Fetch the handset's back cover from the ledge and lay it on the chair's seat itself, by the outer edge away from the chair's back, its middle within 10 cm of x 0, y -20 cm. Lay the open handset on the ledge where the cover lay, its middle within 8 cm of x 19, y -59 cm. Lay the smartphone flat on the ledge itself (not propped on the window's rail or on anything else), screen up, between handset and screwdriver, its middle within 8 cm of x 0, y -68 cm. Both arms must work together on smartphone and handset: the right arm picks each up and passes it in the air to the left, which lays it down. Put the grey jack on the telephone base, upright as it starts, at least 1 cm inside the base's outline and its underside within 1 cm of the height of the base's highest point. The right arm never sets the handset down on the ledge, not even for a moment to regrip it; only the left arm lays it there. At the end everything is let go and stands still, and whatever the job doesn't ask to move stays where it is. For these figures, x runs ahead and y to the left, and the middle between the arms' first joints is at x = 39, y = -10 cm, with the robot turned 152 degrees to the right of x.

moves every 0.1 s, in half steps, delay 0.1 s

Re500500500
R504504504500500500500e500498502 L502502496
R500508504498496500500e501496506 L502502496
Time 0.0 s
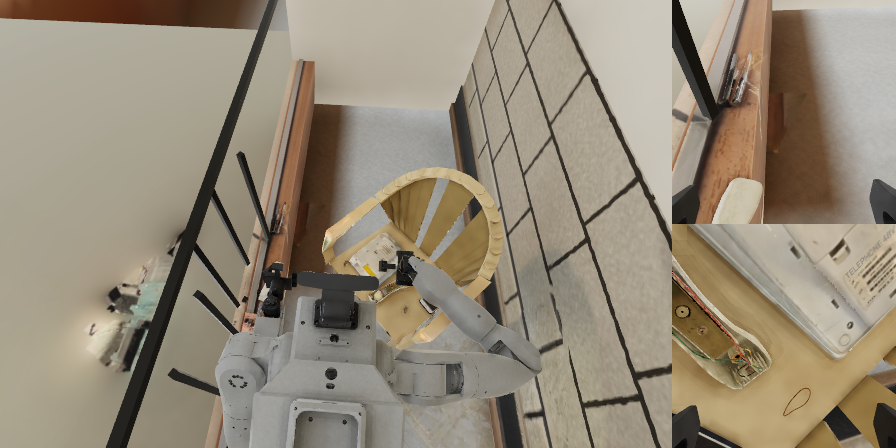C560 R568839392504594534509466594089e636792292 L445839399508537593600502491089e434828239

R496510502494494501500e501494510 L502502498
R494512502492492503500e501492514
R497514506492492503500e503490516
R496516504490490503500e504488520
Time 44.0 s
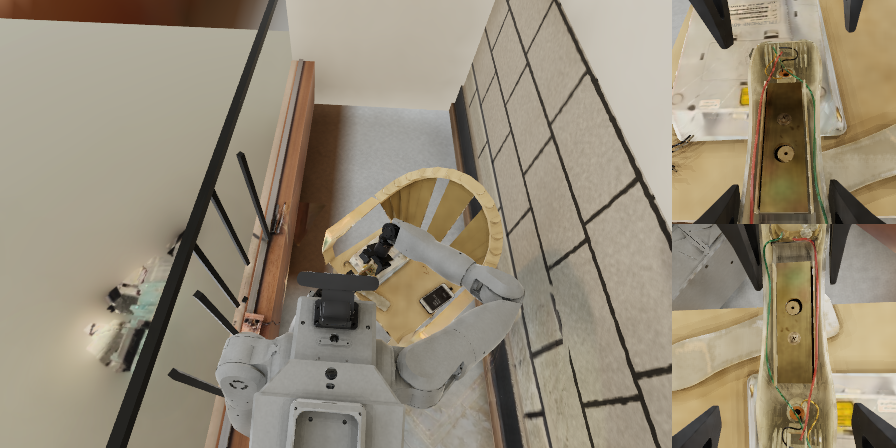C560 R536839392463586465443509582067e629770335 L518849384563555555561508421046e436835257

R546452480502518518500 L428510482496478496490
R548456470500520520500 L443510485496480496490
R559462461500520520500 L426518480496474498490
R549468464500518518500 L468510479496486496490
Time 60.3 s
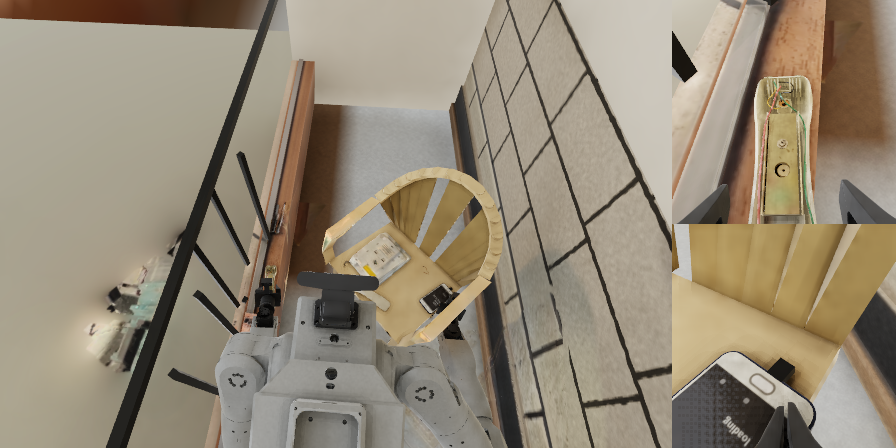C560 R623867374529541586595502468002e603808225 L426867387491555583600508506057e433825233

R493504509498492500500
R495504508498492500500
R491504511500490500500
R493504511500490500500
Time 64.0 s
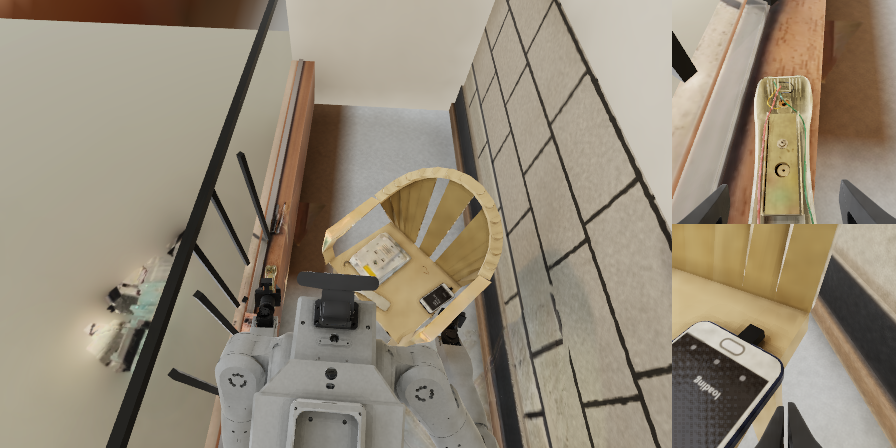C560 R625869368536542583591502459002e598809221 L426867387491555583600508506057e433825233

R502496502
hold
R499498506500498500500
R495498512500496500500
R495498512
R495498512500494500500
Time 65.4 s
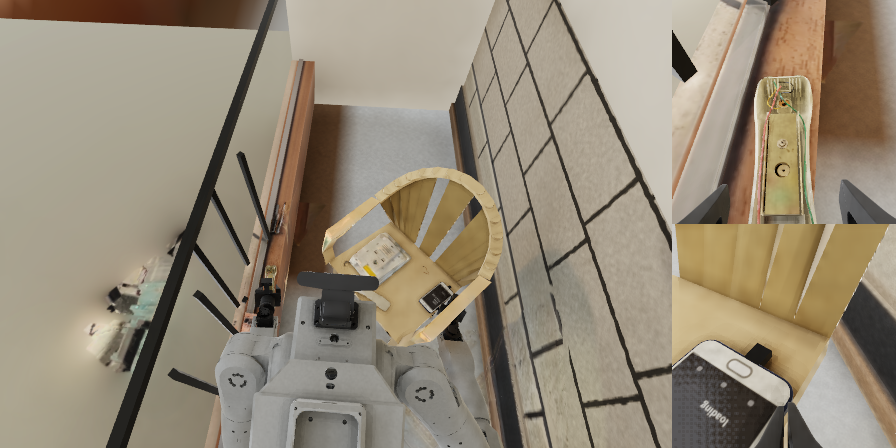C560 R624868373531541586594501465002e601810224 L426867387491555583600508506057e433825233

R489504511500492500500
R487506509500490500500
R489506507498490502500
R487508509498490502500
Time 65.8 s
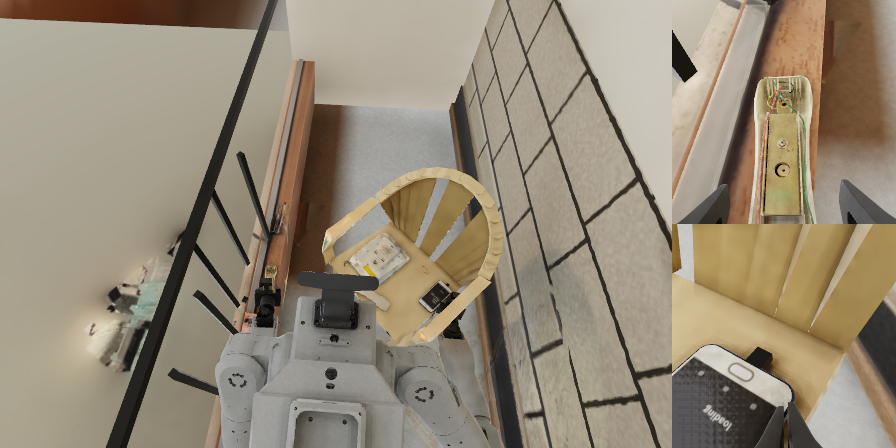C560 R623867376528540587595501469002e601810225 L426867387491555583600508506057e433825233

R487508509498488502500
R487508509498490502500
R490510503496494502500
R494510499
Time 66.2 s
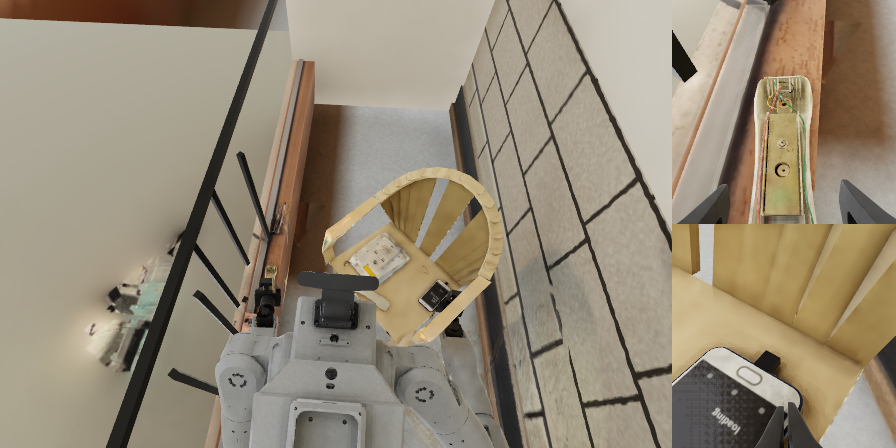C560 R621867378522540589597501476002e604809227 L426867387491555583600508506057e433825233

R496510496
R496510494
R496510494
R496510496
R496508496
R496508496
R496504496
R498498498
R503494494498506500500
R509488489500512500500
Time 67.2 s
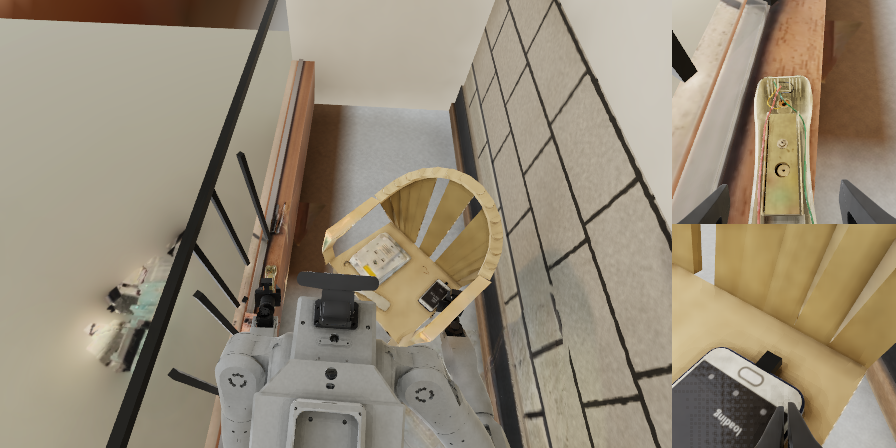C560 R621867378521541589597501476002e605809227 L426867387491555583600508506057e433825233

R513490483500516500500
R514492481502518500500
R509490487502514500500
R508488495504510500500
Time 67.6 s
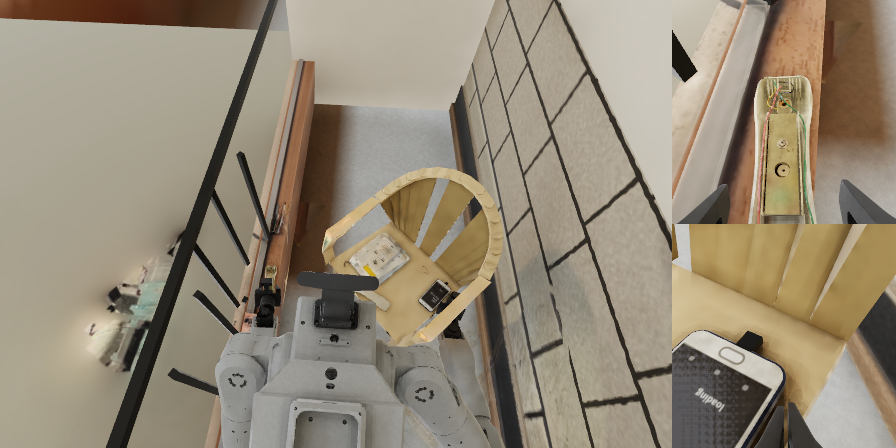C560 R623869375529543585595501468002e601810225 L426867387491555583600508506057e433825233

R506488499
R506488501
R506488501
R506488501
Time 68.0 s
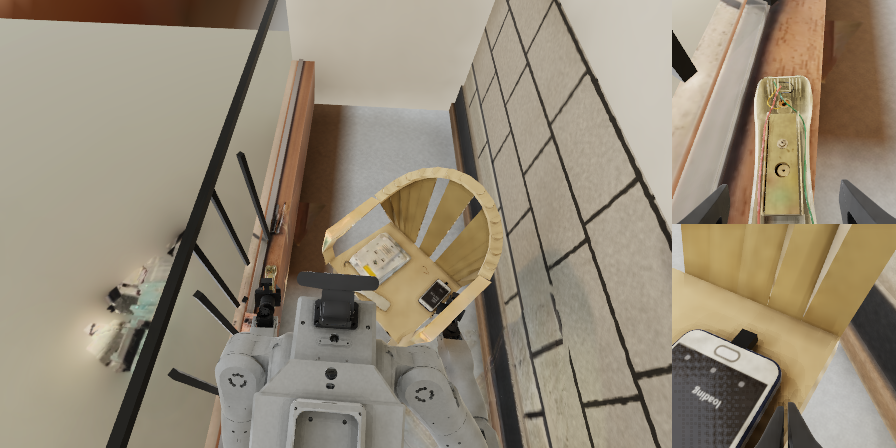C560 R623869374531543585594502465002e600811225 L426867387491555583600508506057e433825233

R504492502
R500496500
hold
hold
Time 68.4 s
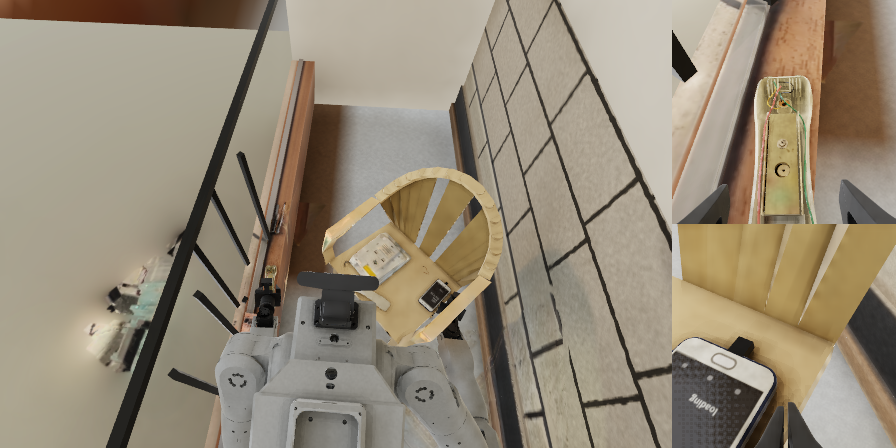C560 R624867374531542585594502465002e600811225 L426867387491555583600508506057e433825233

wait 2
R500502502
R500506502
R502508500
R502510500
R500510502
R502512502
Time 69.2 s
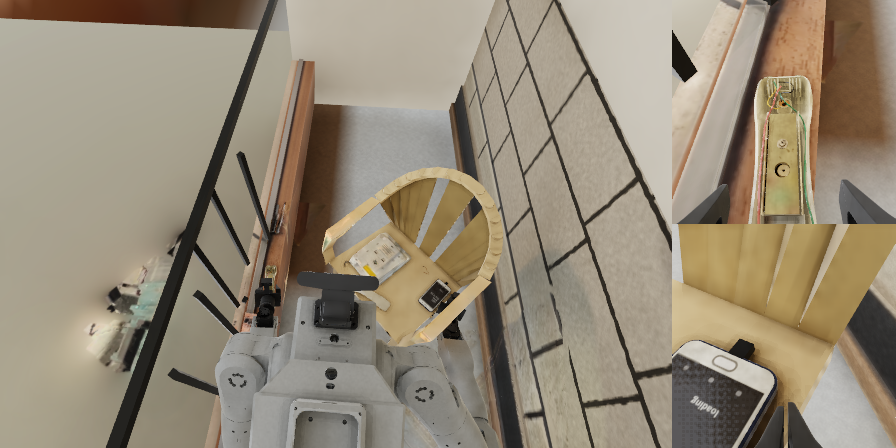C560 R624867374532541585593502464002e599811225 L426867387491555583600508506057e433825233

R500514502
R500512502
R500510502
R500510502
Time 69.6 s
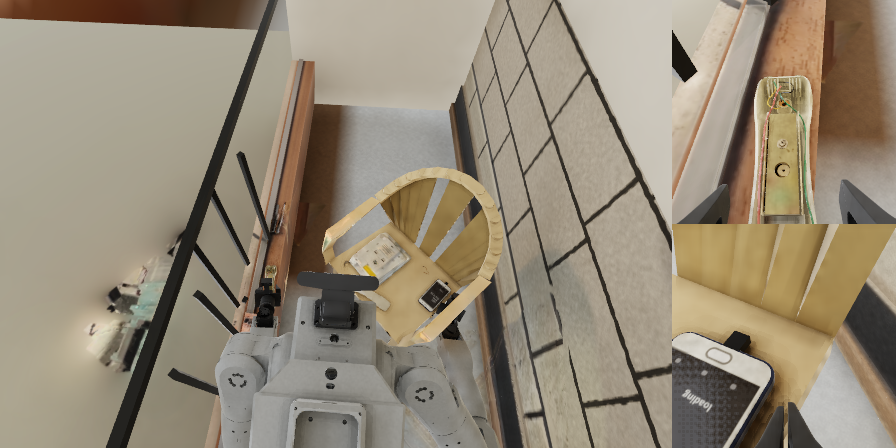C560 R624869374532541585593502464002e599811225 L426867387491555583600508506057e433825233

R502512500
R500500500
R500500500500500500500
hold
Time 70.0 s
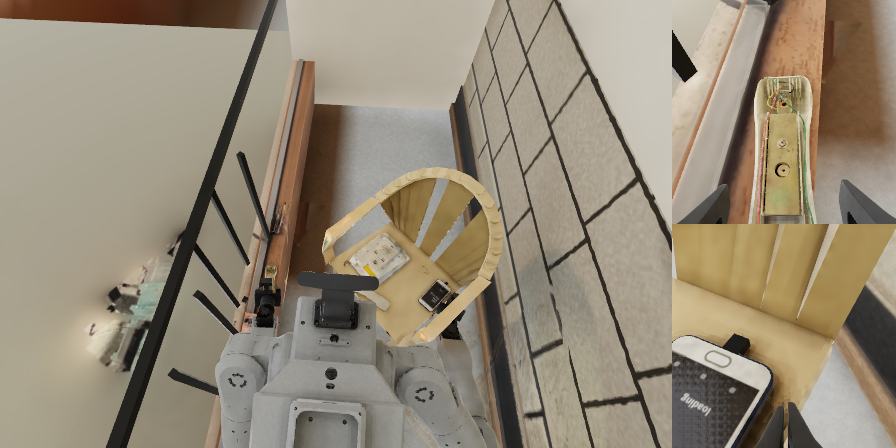C560 R624869375532540586593502464002e599812226 L426867387491555583600508506057e433825233

hold
R496502504498498500500
R495502508498494500500
R487502517498488500500
R478502526498482500500
R475502534496476500500
R473504538496470500500
R469502539498466498500
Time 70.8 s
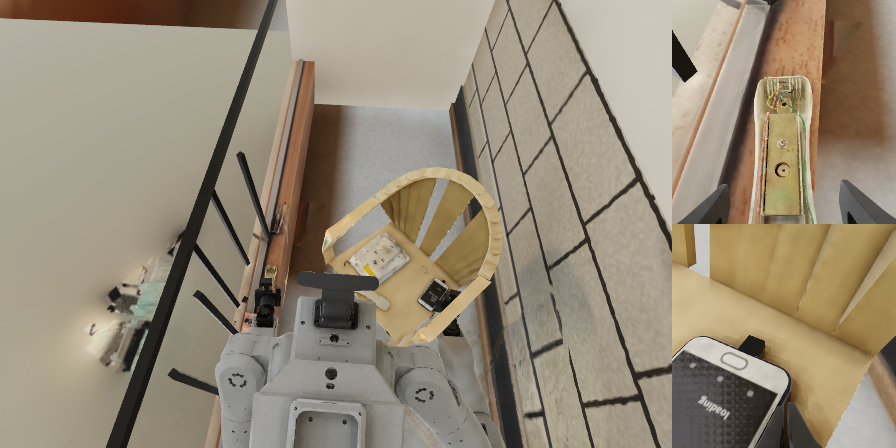C560 R620869378524541588596502473002e602811228 L426867387491555583600508506057e433825233

R469504537498466498500
R469502533500466500500
R467502533500466500500
R464504529498466498500
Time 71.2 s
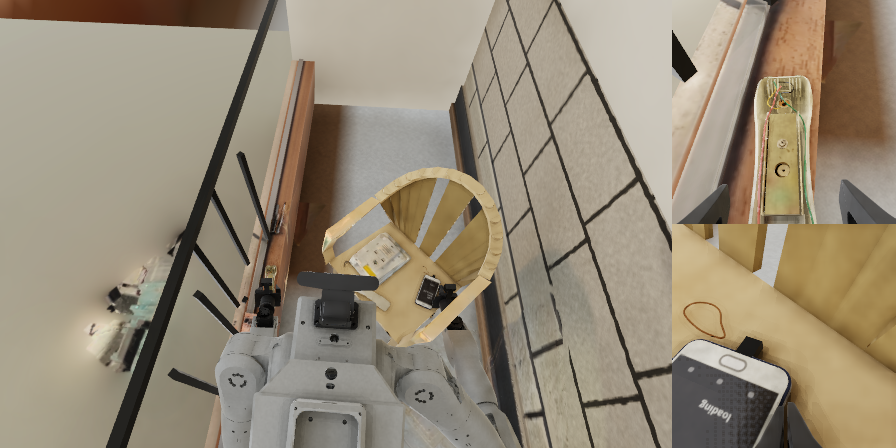C560 R613869386500541591600502498002e612808235 L426867387491555583600508506057e433825233

R462502527498464498500
R462502523500464498500
R462502521500466498500
R461502517500466498500
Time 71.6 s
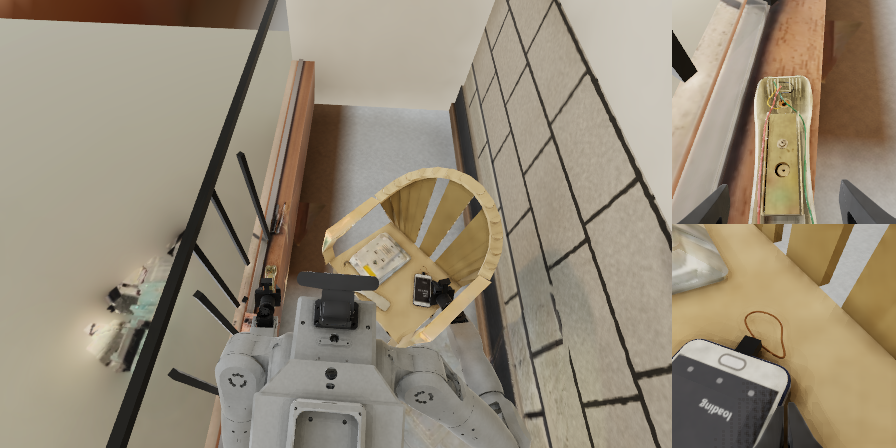C560 R605869391479541589597502522002e619805242 L426867387491555583600508506057e433825233

R457502516498466500500
R459504510498466500500
R461502509500468498500
R472498504500474498500
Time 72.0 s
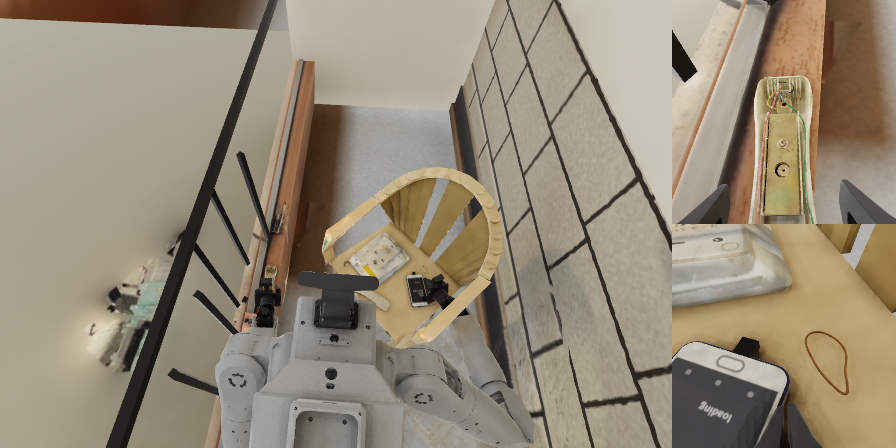C560 R596869393459541582590502544002e623804249 L426867387491555583600508506057e433825233

R484492501500480498500
R499482488498490498540
R510478477498498498540
R506484449496506500540
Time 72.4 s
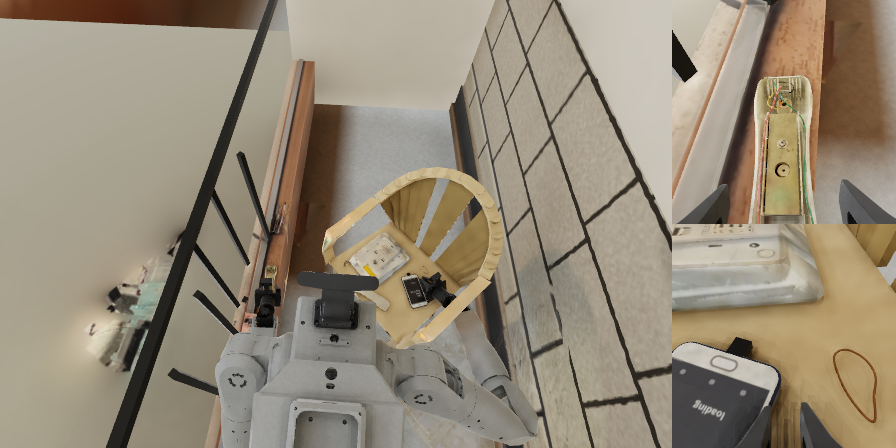C560 R594867393452542577585501553025e626802251 L426867387491555583600508506057e433825233

R493488438496510500540
R489500447494508501540
R483510439492508501529
R490504459496508500513
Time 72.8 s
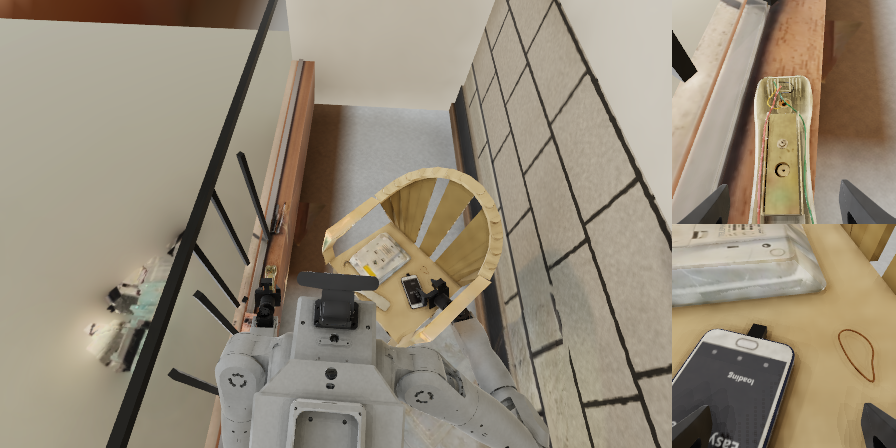C560 R594864384456544579588501548081e627796243 L426867387491555583600508506057e433825233

R487500443498512500500
R484504427496514498500
R476508408494518499500
R477514414494516501500
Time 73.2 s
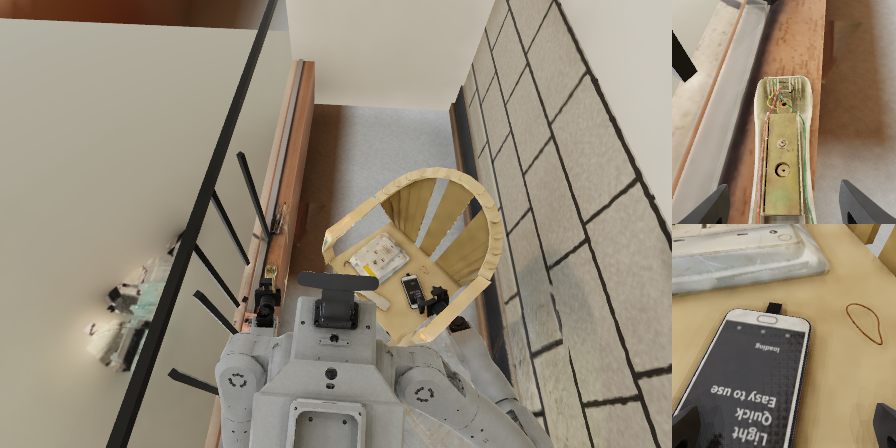C560 R593863375464545582592501540089e626792234 L426867387491555583600508506057e433825233

R482514427494512501500
R488512457496506500500
R496506478
R504496500
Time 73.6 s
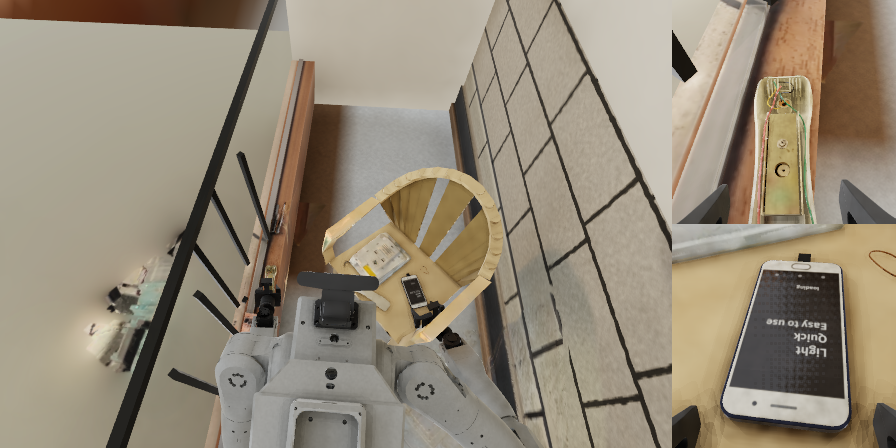C560 R588867362469548582594504534089e622789224 L426867387491555583600508506057e433825233

R502496502e494504497
Re494504497
hold
hold
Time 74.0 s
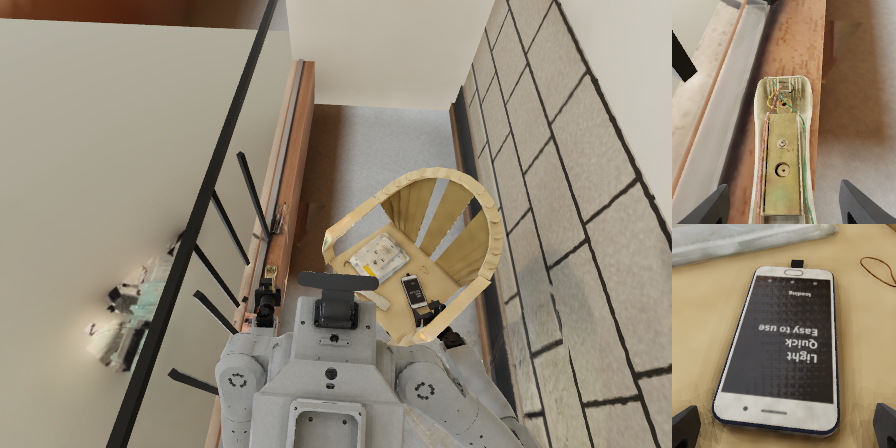C560 R590866363470547583594502533089e622789223 L426867387491555583600508506057e433825233

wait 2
R497500506
R493500513
R490498525500498498500
R485498533500496500500
